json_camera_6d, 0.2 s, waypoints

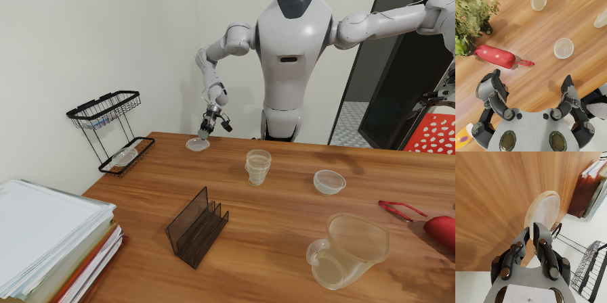R -125 -67 934, -31 94 -13, -37 -24 -90, 7. L 588 -73 513, -42 90 13, -68 -41 61, 113. Camera 565, -4 -81 -58
{"right": {"position": [-0.125, -0.067, 0.934], "rotation": [0.876, 0.232, -0.423, -0.369, -0.245, -0.897], "gripper": 0.007}, "left": {"position": [0.588, -0.073, 0.513], "rotation": [-0.601, -0.170, -0.781, -0.680, -0.405, 0.611], "gripper": 0.113}}

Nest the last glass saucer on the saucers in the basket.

{"right": {"position": [-0.162, -0.065, 0.922], "rotation": [0.831, 0.277, -0.483, -0.419, -0.262, -0.870], "gripper": 0.000}, "left": {"position": [0.588, -0.072, 0.513], "rotation": [-0.601, -0.170, -0.781, -0.680, -0.405, 0.611], "gripper": 0.114}}
